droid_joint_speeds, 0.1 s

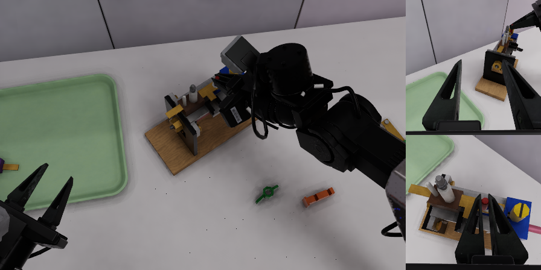R joints 32 116 -99 15 8 -8, 436 -33 191, 66 57 -49, 66 -75 1, 7. L joints -2 65 -27 -41 -33 -1, 282 228 256, 81 -58 0, -58 -81 1, 40. Camera 71 47 912, 36 -5 -93, -14 -99 0

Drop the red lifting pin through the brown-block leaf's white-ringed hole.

[-0.06, 0.06, -0.06, 0.01, 0.06, -0.02, 1.00, 0.00, 0.00, 0.00, 0.00, 0.00, 0.00, 0.57]
